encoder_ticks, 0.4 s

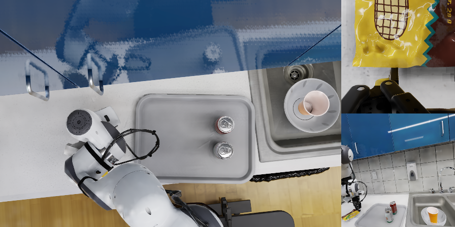R joints 15 33 15 -115 -11 145 57, 514 303 16, -4 1 -100, 38 92 0, 59. Camera 421 71 1372, 10 -1 -99, -11 -99 0
2217,2423,2221,745,1919,3693,2694,59

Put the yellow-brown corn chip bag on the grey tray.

2272,2341,2220,610,1889,3764,2765,60
